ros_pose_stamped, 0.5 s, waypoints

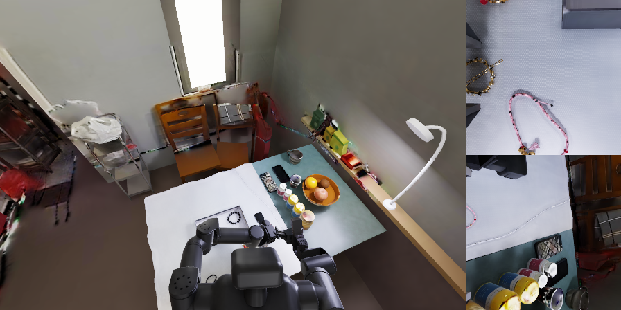R 359 -212 204, 81 15 -57, 17 -99 -2, 107. L 322 -116 24, -1 0 -100, 34 -94 0, 59. Camera -74 52 1316, 64 1 -77, -2 -100 -2
right_pose: {position: {x: 0.3591, y: -0.2119, z: 0.2037}, orientation: {x: -0.884, y: -0.069, z: -0.460, w: 0.049}}
right_gripper: {position: 0.1066}
left_pose: {position: {x: 0.3218, y: -0.1156, z: 0.0245}, orientation: {x: 0.985, y: 0.175, z: -0.004, w: 0.001}}
left_gripper: {position: 0.0594}

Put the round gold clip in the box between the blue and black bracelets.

right_pose: {position: {x: 0.3635, y: -0.2342, z: 0.2072}, orientation: {x: -0.884, y: -0.069, z: -0.460, w: 0.050}}
left_pose: {position: {x: 0.3214, y: -0.1169, z: 0.0206}, orientation: {x: 0.985, y: 0.174, z: -0.002, w: 0.002}}
left_gripper: {position: 0.0598}
